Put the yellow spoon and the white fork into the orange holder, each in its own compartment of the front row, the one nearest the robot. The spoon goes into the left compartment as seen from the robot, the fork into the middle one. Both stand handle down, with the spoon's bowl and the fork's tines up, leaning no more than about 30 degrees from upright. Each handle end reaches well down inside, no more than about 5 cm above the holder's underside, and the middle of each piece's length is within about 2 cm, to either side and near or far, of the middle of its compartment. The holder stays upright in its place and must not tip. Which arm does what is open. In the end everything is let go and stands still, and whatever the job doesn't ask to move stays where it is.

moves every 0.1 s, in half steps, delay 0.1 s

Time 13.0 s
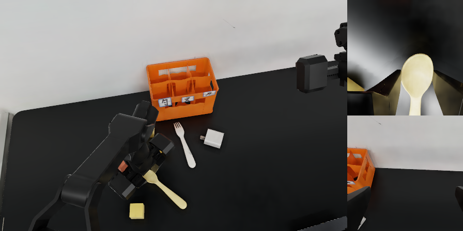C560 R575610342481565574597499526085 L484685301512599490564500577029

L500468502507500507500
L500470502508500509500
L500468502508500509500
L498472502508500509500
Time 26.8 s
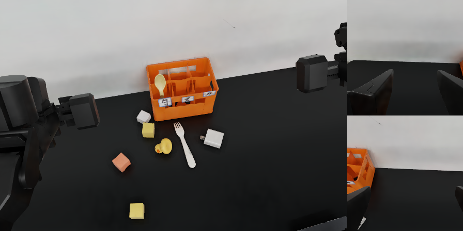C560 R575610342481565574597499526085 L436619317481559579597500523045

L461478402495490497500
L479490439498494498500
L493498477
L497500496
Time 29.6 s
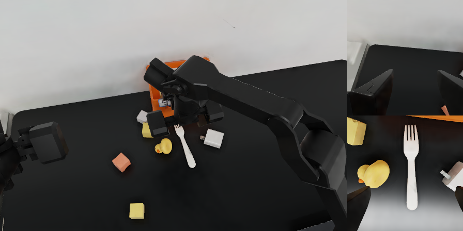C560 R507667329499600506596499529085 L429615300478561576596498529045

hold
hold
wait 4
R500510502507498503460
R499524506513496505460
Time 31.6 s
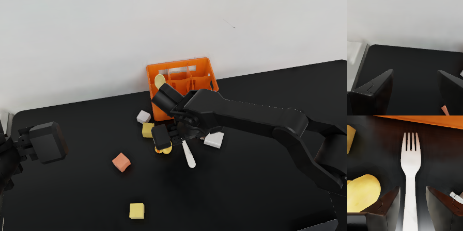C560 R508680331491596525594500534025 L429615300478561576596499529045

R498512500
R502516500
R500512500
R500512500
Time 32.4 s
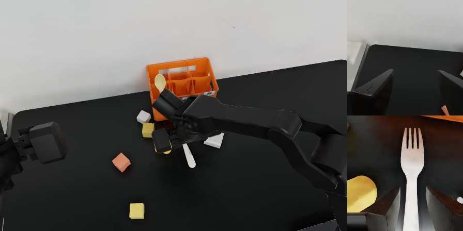C560 R508685331491596525594500534025 L429615300478561576596499529045

R500508500
R502510500
R502510502
R500510500
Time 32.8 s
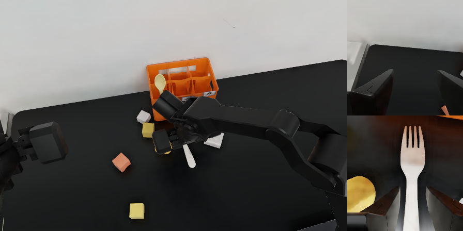C560 R508686331491596525594500534025 L429615300478561576596499529045

R500510500
R500510500
R502510500
R500506500
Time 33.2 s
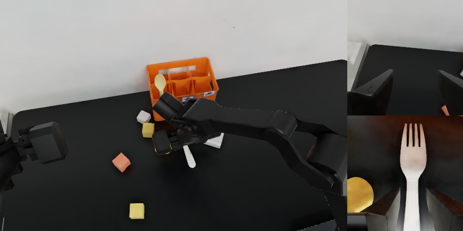C560 R508689331491596525594500534025 L429615300478561576596499529045

hold
hold
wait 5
R502500500500500500495
R500498502500500500495
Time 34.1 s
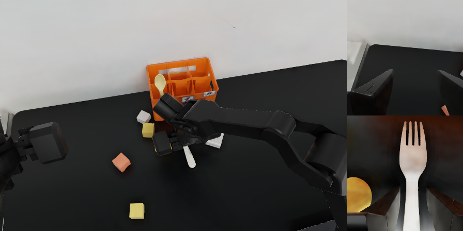C560 R508689331491596525594499534023 L429615300478561576596499529045

R500502498500500500490
R500500500500500500491
R502500500500500500495
R500498500500500500494
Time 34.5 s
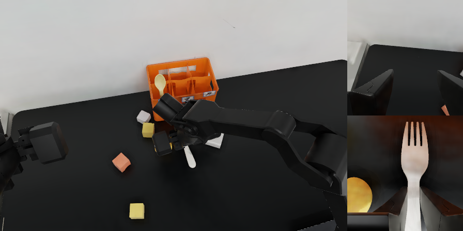C560 R508689331491596525594500534011 L429615300478561576596499529045

R500500500500500500495
R500500500500500500495
R504498489500500500495
R508498478500500500495
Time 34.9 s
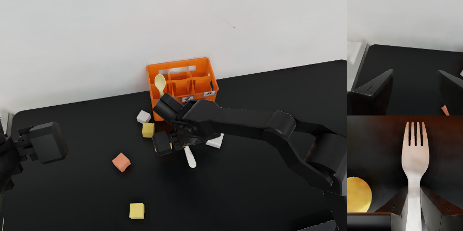C560 R508689330491596525594499534009 L429615300478561576596499529045

R508496472500500500495
R509498474500500500505
R507498476
R509498474
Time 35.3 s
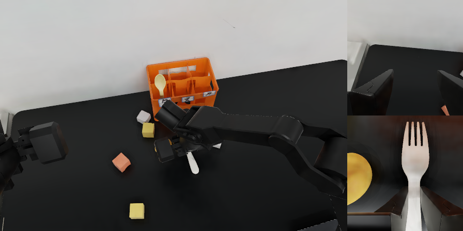C560 R510688325491596525594499535009 L429615300478561576596499529045

R508498472
R507498474
R509498474
R511498473
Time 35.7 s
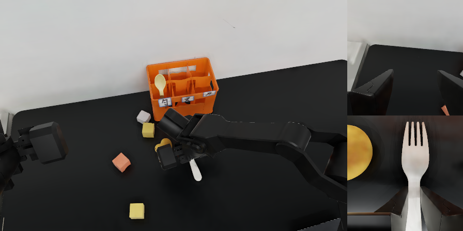C560 R512688319491596525594499535009 L429615300478561576596499529045

R508498472
R508500472
R509500474
R509500474
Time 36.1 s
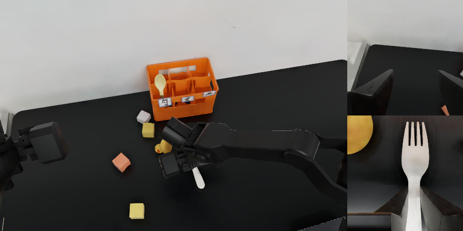C560 R513688315491596525594499535009 L429615300478561576596499529045

R508500472
R507498474
R509500476
R509500474
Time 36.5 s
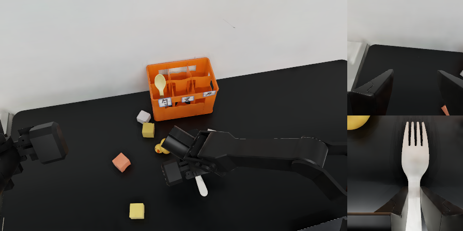C560 R515688309491596526594499535009 L429615300478561576596499529045

R510500471
R509498474
R505500485500502500528
R499500496500502502528
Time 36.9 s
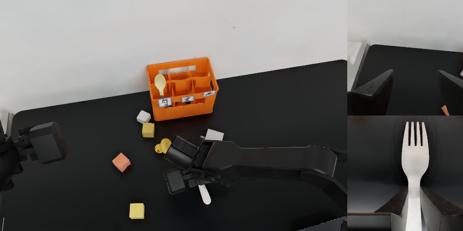C560 R517688304491596526594499535014 L429615300478561576596499529045

R500500500500500500519
hold
hold
hold
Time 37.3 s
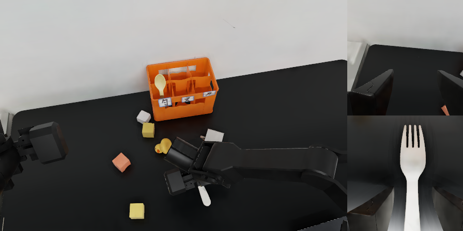C560 R517688304491596526594499534037 L429615300478561576596499529045

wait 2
R498502509487500497500
R493500518474500491500
R495498515480500494500
R496500511480500494500
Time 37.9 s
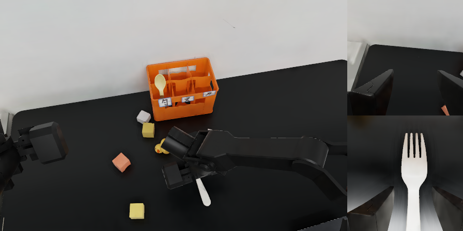C560 R517688306496599514594499534037 L429615300478561576596499529045

R493500514478500492500
R495498513480500494500
R496500511480498494500
R495500513480500494500
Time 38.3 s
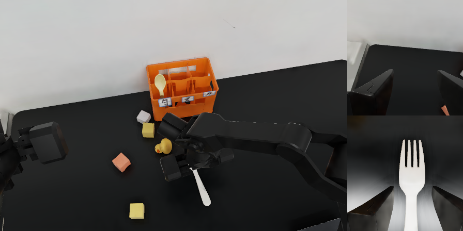C560 R515688309499600503594500534037 L429615300478561576596499529045

R497498513480500494500
R498500509489500496500
R495500507491500498500
R498500509491500496500
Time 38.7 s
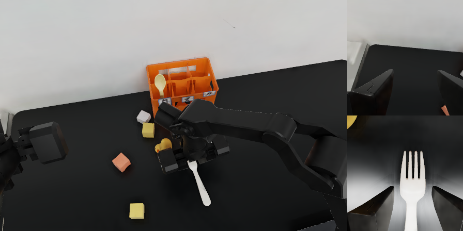C560 R514688311503600492594500534037 L429615300478561576596499529045

R496500511491500496500
R498500509491500498500
R497500507491500498500
R497500505493500497500
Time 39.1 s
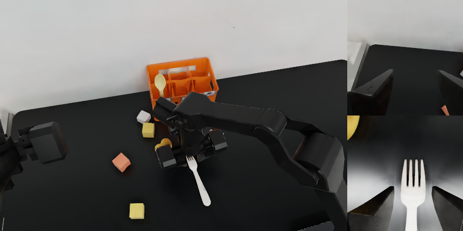C560 R514688313505599486594500534037 L429615300478561576596499529045

R497500507
R499500506496500499500
R498500511
R496500511
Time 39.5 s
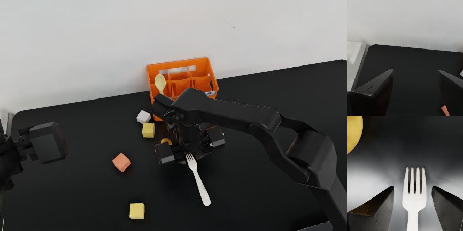C560 R513688314506598483594500534037 L429615300478561576596499529045

R495500507498500500500
R495502507
R498500509498500498500
R500500508
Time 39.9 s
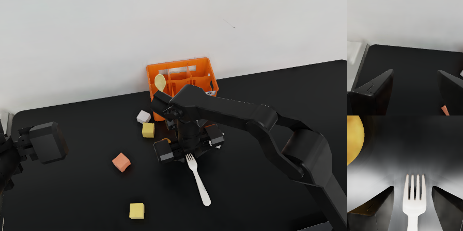C560 R512689316506598482594500534037 L429615300478561576596499529045

hold
hold
hold
hold
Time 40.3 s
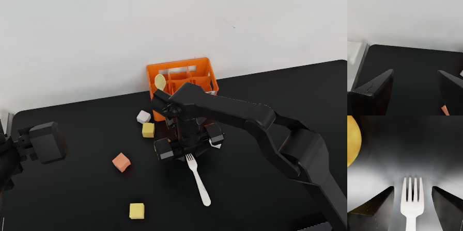C560 R513689316508598481594499534037 L429615300478561576596499529045

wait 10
R500500500498500500495
R500500498498500500495
R500500498500500500490
R500500500500500500490
R502500500500500498495
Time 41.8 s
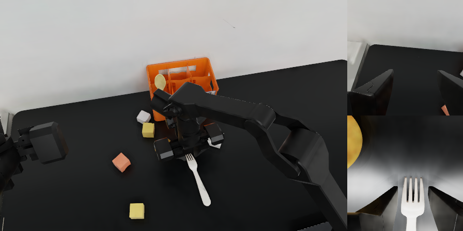C560 R512689316507598481594500534026 L429615300478561576596499529045

R500500500500500500490
R500500498500500500495
R500500500500500500490
R500500502500500500490
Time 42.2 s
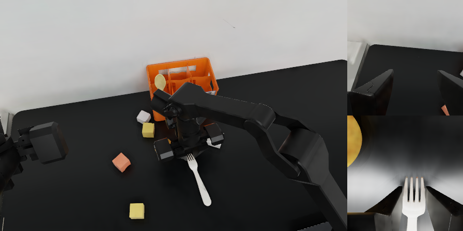C560 R512689316507598480594500534020 L429615300478561576596499529045

R500500500500500500495
R500500498500500500490
R502500500500500500495
R498500500500500500495
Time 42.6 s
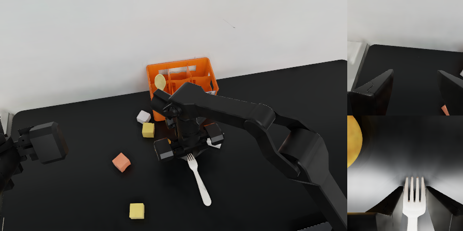C560 R513689316507598480594500534019 L429615300478561576596499529045

R498486500502500502495
R500476500504500501505
R502472500
R500472502504500501500
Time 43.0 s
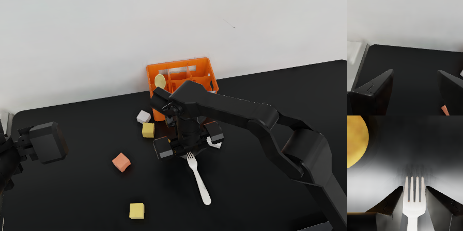C560 R512685316506598482594500534019 L429615300478561576596499529045

R500472500507500503500
R500472502509500504500
R500472502511502504500
R500470502511502504500
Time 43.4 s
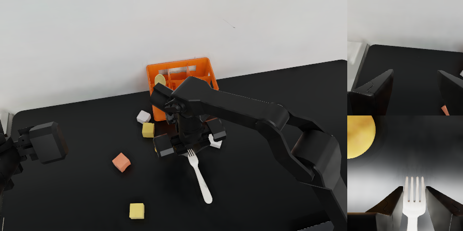C560 R512680316505599487594500534019 L429615300478561576596499529045

R500474502509500502500
R501474504511500504500
R501474506513500505500
R501470506515500505500
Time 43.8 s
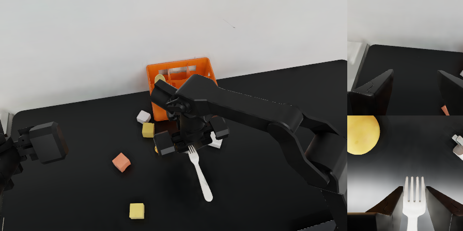C560 R512674317502600494594500534019 L429615300478561576596499529045

R501472506515498505500
R501476506513500505500
R502476510513500505500
R503476514515498505500
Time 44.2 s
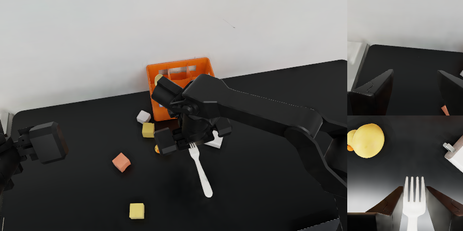C560 R512669318498600504594500535019 L429615300478561576596499529045

R503474516516498507500
R503474516516498507500
R502480510511498504500
R502482512511498504500
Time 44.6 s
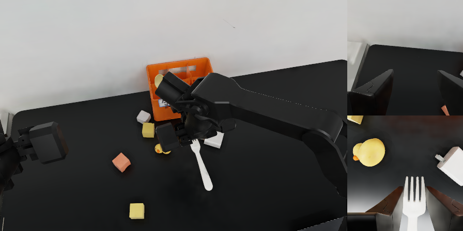C560 R513663322494599515593500536019 L429615300478561576596499529045

R503480516515498505500
R504476518518498507500
R504474520518498507500
R502484512511498506500
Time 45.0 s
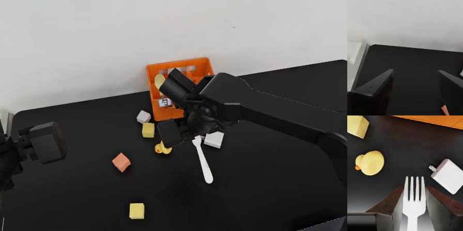C560 R513659325489596526593500537019 L429615300478561576596499529045

R502486512511498506500
R503480516513498505500
R506476517515498505500
R506476519516498507500
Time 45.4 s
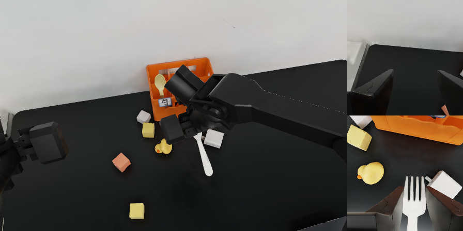C560 R514655328485593534592501539019 L429615300478561576596499529045

R502484512511498506500
R503484514513498503500
R503480516515498505500
R504476520516498507500
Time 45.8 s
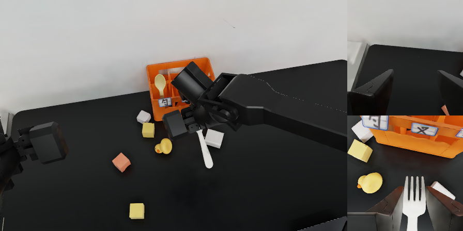C560 R514651331481589542591500541019 L429615300478561576596499529045

R504474518516498507500
R502482512511498504500
R505482513513498503500
R503478516515498505500
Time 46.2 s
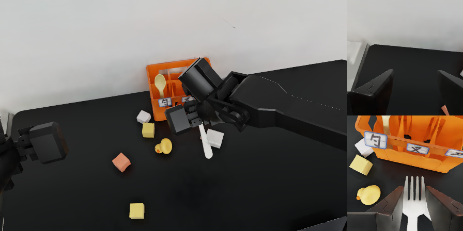C560 R515647334477584549591500542019 L429615300478561576596499529045

R504476518516498507500
R504474520516498509500
R502482512511498506500
R505484513511500504500
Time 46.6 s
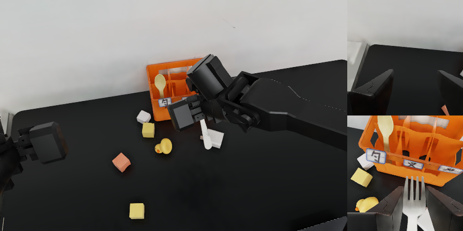C560 R515642337472576558590500543019 L429615300478561576596499529045

R503480514513498505500
R504476518518498507500
R504474518518498507500
R505482513511500504500
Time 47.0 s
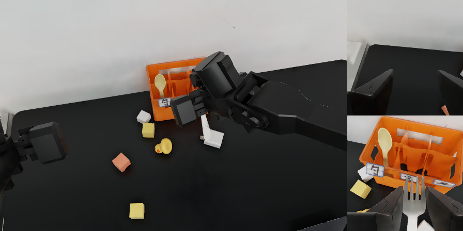C560 R515639340469570564590500544019 L429615300478561576596499529045

R501492506
hold
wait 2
R499490506503498504500
R497480515505498505500
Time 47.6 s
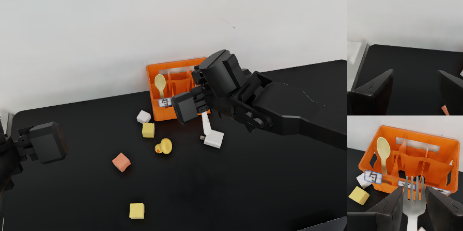C560 R516637341467567567590499544019 L429615300478561576596499529045

R493476518506498507500
R493474518508500509500
R493478518508500509500
R493478518506498509500
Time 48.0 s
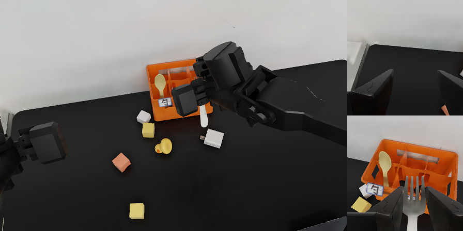C560 R515632345464562569589502545019 L429615300478561576596499529045

R496474519508498509500
R494476520507500507500
R491478518507500507500
R492476520508500509500
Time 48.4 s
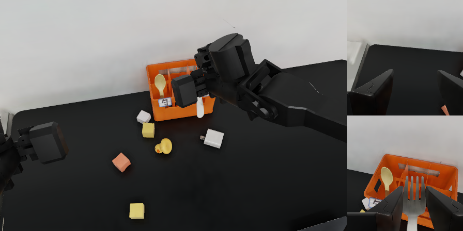C560 R513627349460556572589505546019 L429615300478561576596499529045

R492478520508498509500
R492476520507498507500
R492480520507498507500
R493484514505498505500
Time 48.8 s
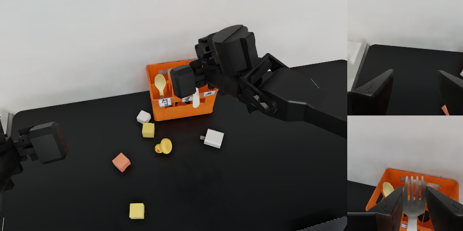C560 R512623353456550575588507547019 L429615300478561576596499529045

R493488516507500505500
R488488521509500506500
R486490523509498506500
R487486525511498506500
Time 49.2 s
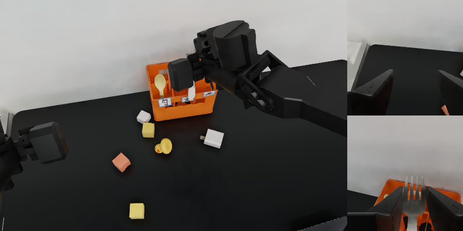C560 R510620357454544577588508547019 L429615300478561576596499529045

R488484521509498504500
R488496521511500504500
R486510521515500503500
R486518519515500503500
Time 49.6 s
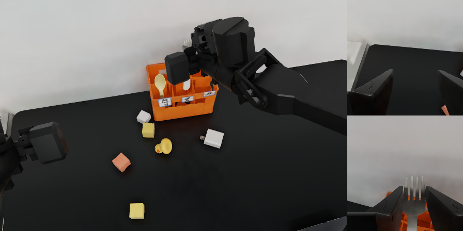C560 R507620361452536580587506549019 L429615300478561576596499529045

R491522508511500502500
R496526501509498502500
R500532500508500500500
R500526498508500500500
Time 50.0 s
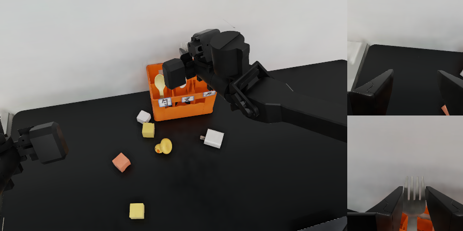C560 R506625362451529582587504550019 L429615300478561576596499529045

R499528496506500501500
R499528494507500503500
R501530496509500502500
R501530496508500500500
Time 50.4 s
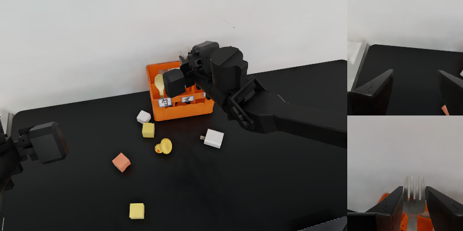C560 R506629361451525584587503550019 L429615300478561576596499529045

R502524498506500501500
R501526496506500501500
R501528496509500502500
R499530494509500502500
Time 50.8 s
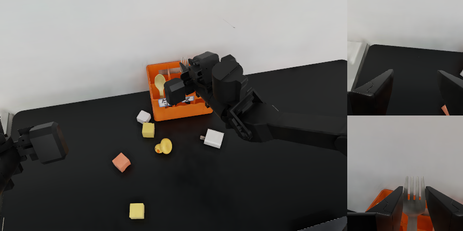C560 R506634360451520585587501550019 L429615300478561576596499529045

R499526496508500500500
R499526496506500501500
R500522498
R500522498504500501500
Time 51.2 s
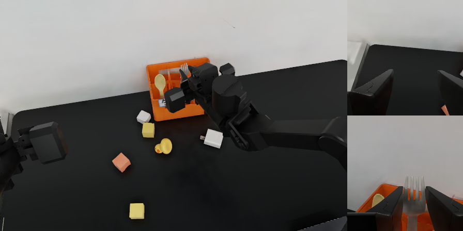C560 R506639360451515586587499550019 L429615300478561576596499529045

R500520498
R500518498504500501500
R500516498
R500516498504500499500
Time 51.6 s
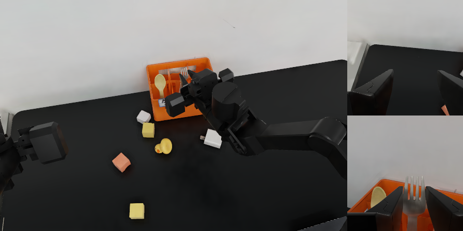C560 R506643359451513586587499550019 L429615300478561576596499529045

R498512498
R498512498
R502512500
R502512502
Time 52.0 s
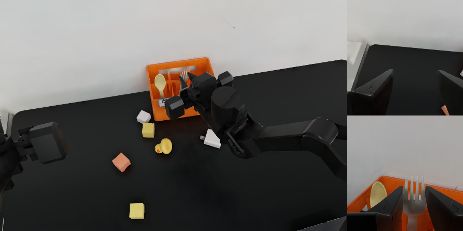C560 R506645359451512586587497550019 L429615300478561576596499529045

R500510500502500502500
R500510500
R500508500
R500510500
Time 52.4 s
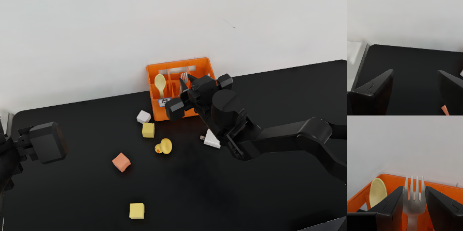C560 R506647359451510586587498550019 L429615300478561576596499529045

R500510500
R500512500
R500508502
R500510500
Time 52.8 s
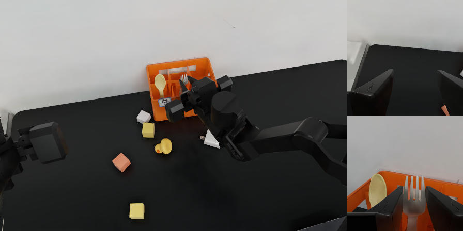C560 R506649359451510586587498550019 L429615300478561576596499529045

R500510500
R500506500
hold
hold
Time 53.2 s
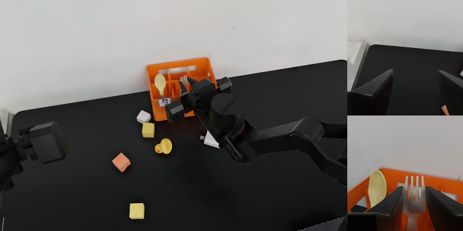C560 R506650359451511586587497550019 L429615300478561576596499529045

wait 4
R500500500502500500528
R500498502502500500528
R500498500500500500519
hold
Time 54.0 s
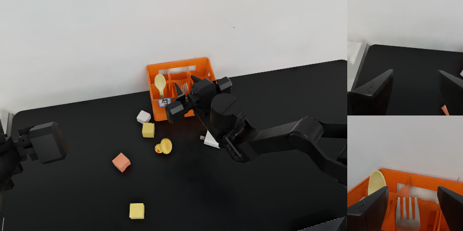C560 R506650359451510586587497550049 L429615300478561576596499529045

hold
hold
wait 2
R502492491
R509486484498500500500
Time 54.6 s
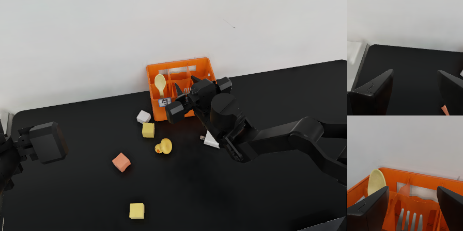C560 R506650359451510586587497550047 L429615300478561576596499529045

R512480481
R512482481496500499500
R514482481
R511486483497500496500
